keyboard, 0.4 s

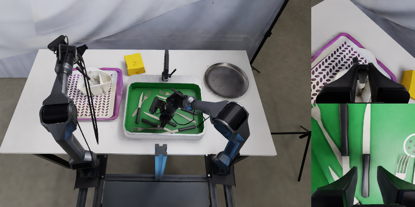R 46 915 404, -16 98 8, 38 -1 92, 31. L -400 721 634, -29 78 55, 75 -17 63, 16. Camera 974, 0 88 47, 100 0 0

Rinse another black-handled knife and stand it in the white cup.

R> r1 w1 L> d7 f21 s3 x16
